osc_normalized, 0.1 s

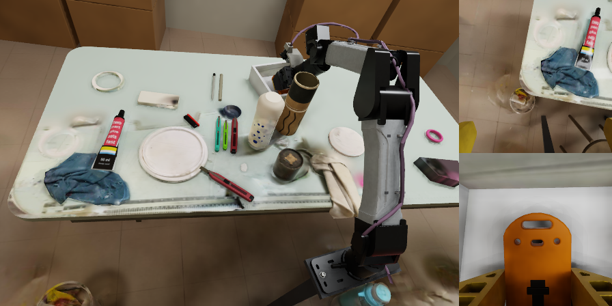R 580 -370 33, 51 17 -84, 15 -98 -11, 45. L 276 346 323, 50 2 -86, 1 -100 -1, 94. Camera -54 94 609, 54 -28 -79, -29 -95 13

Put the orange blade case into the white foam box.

[0.000, 0.001, 0.017, 0.000, 0.000, 0.000, -0.18, 0.000, 0.000, 0.000, 0.000, 0.000, 0.000, -1.00]
